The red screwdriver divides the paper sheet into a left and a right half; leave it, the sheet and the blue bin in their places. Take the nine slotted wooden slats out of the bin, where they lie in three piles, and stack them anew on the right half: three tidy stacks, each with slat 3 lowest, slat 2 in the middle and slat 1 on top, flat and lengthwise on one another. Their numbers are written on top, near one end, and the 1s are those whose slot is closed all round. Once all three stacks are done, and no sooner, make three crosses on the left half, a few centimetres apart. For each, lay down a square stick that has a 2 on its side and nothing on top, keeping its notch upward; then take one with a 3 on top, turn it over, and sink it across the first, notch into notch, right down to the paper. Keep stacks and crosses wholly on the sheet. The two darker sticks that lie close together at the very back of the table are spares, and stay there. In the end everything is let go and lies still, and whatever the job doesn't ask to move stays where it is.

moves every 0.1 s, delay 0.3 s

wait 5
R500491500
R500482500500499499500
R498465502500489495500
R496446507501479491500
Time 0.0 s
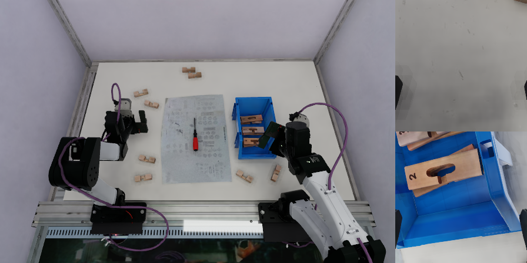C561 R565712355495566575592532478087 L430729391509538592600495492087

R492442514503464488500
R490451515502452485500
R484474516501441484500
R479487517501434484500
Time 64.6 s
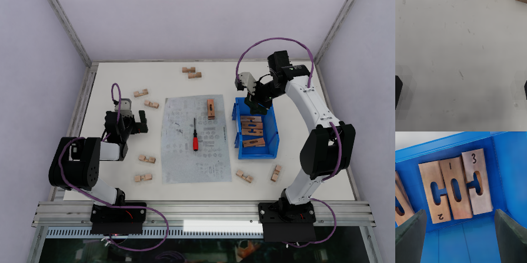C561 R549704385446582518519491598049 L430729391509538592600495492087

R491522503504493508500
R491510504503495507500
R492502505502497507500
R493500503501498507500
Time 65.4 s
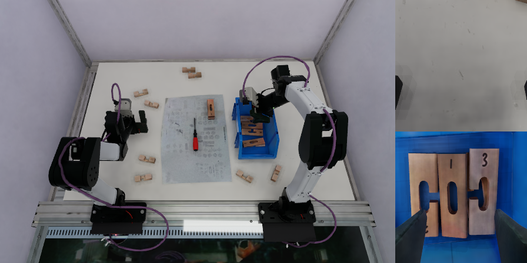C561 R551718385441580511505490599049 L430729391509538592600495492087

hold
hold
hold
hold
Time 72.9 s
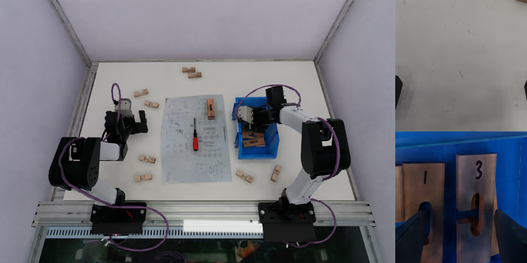C561 R551733385448580531505467594049 L430729391509538592600495493087

R490466516481499509500
R489476514478499510500
R491492505476499509500
R497506489479500506500
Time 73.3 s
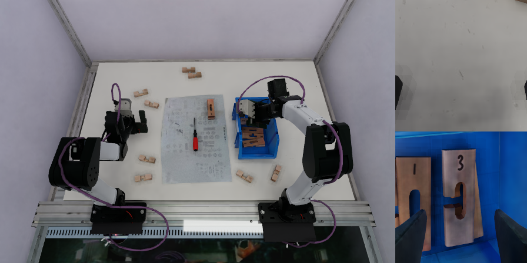C561 R549720389446579529505468595049 L430729391509538592600495493087

R498507485484500505500
R499505489490500504500
R499503494494500503500
R500503499496500503500
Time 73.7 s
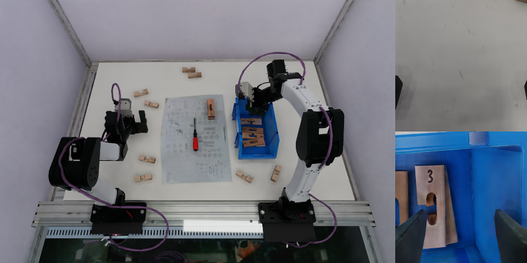C561 R547717392442580516505484599049 L430729391509538592600495493087

R500503501497500503500
R500503502498500502500
R499502501
hold
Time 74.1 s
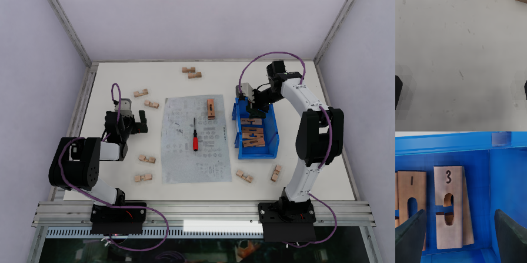C561 R547717390441579513505488599049 L430729391509538592600495493087

hold
hold
hold
hold
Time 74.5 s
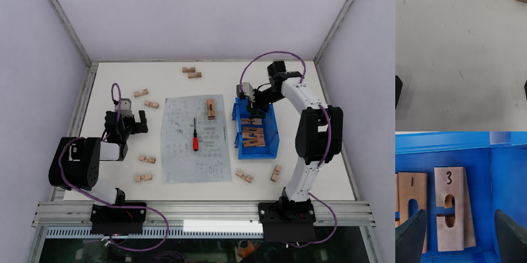C561 R547718390439579512506490599049 L430729391509538592600495493087

R499508500
R499517499502500500500
R499525500
R499531499
R499525499
R499523499
R499522497498500499500
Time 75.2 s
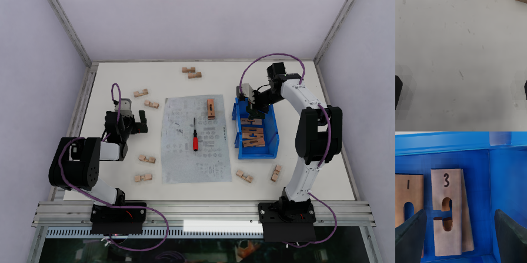C561 R547721390439578513506489599049 L430729391509538592600495493087

R499523494496500499500
R500522494495500499500
R501521493496500499500
R501518494496500499500
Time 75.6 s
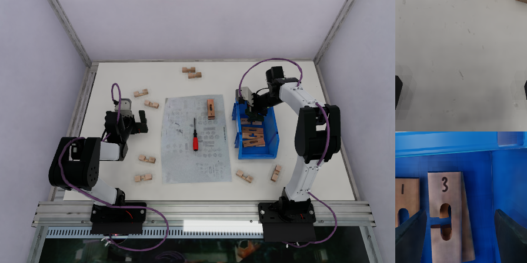C561 R547725391439578513506488599049 L430729391509538592600495493087

R500518493496500499500
R500518492496500499500
R500515493496500499500
R500512493
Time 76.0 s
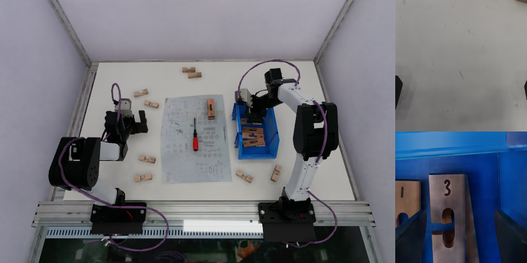C561 R547729391439579511506491599049 L430729391509538592600495493087

R500510493
R500509494
R500509494
R500509494
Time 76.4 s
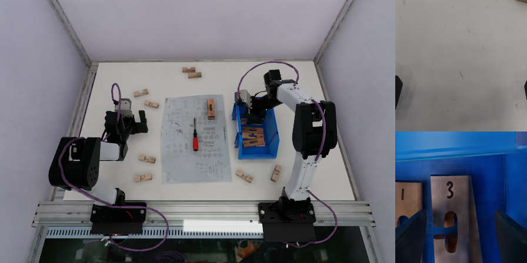C561 R547731391440579509506493600049 L430729391509538592600495493087

R500509494
R501507495
R501504497
hold
hold
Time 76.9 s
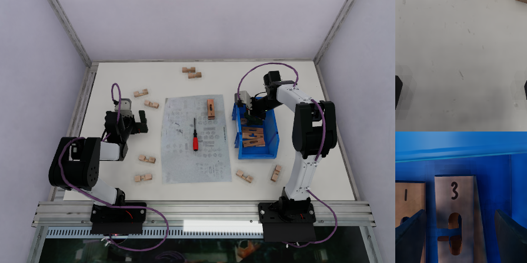C561 R547732389440579508506494600049 L430729391509538592600495493087

hold
hold
R501500500500500499460
R501500500500500499460
